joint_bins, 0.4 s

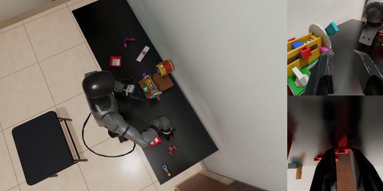R joints -54 -60 78 10 -31 40 67, 271 -341 13, 7 -57 -82, 99 11 0, 20. L joints 3 29 -36 -44 -12 24 1, 219 -32 126, 68 -72 -13, -72 -69 0, 29. Camera 87 -322 1257, 12 25 -96, 90 -44 0

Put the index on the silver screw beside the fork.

122 115 127 111 128 129 138 0 128 128 128 128 128 128 128 91
